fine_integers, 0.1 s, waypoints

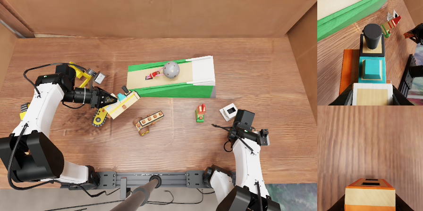R 162 -403 58, 5 -50 -86, -100 -2 -5, 31. L 311 145 190, 7 -87 -49, -53 -45 72, 31. Camera 53 -33 850, 33 0 -95, -1 -100 0
16220,-40293,5834,19495,-19389,5737,3122,31061,14490,18953,20399,-5453,4189,3122

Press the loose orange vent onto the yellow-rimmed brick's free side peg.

18129,-39384,8034,20292,-19416,6276,0,31084,14515,18891,20406,-5481,4189,0
